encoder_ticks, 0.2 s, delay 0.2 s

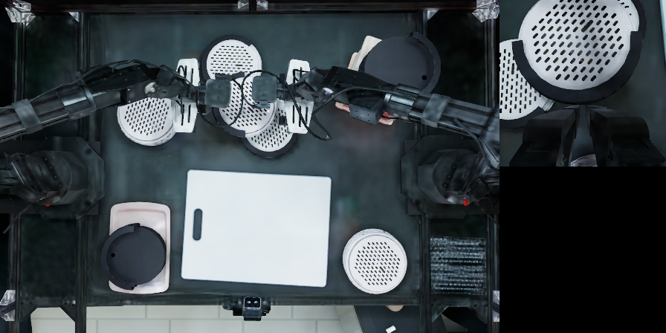R joints -27 9 22 13 39 -33, 169 -66 72, 1 38 -93, -100 4 1, 51. L joints 31 4 28 -20 39 47, 168 101 81, -2 -41 -91, -100 7 -1, 4. Camera 2 -5 867, 3 1 -100, 0 -100 -1
1742,2150,2294,2201,2488,1677,51,2400,2092,2365,1824,2488,2584,4

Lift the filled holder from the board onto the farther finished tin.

1679,2238,2134,2246,2541,1591,50,2502,2143,2296,1768,2527,2699,4
